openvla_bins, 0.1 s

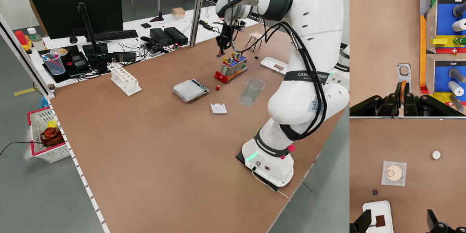R 858 -948 1180, -14 58 81, 77 -45 46, 88. L 318 -441 1109, -7 67 74, 70 57 -44, 8. Camera 672, 8 -66 -75

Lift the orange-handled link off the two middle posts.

128 128 128 128 128 128 253 125 131 133 128 128 128 0
